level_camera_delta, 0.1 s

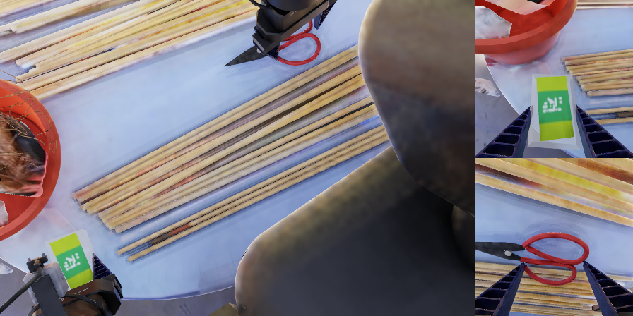R 95 915 365, 5 100 -6, 79 0 62, 85. L -244 904 -1, -27 68 68, 93 0 38, 59. Camera 961, 0 98 18, 100 0 0

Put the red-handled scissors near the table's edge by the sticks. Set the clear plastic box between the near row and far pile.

R500500500500500500460 L497498500500500501459
